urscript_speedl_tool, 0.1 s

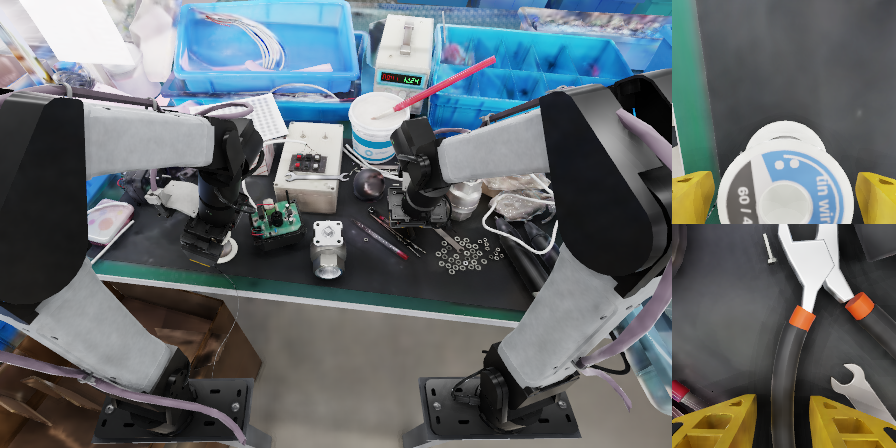R 143 553 410, 1 95 31, 100 -1 -1, 26. L -220 518 348, -33 94 6, 23 1 97, 73. Camera 566, 0 81 59, 100 0 0

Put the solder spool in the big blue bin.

speedl(in_tool([0.003, 0.000, 0.001, 0.01, 0.05, 0.00]), a=5) # right
rq_move(255) # right
speedl(in_tool([0.009, 0.000, 0.004, 0.00, 0.00, 0.00]), a=5) # left
rq_move(165) # left
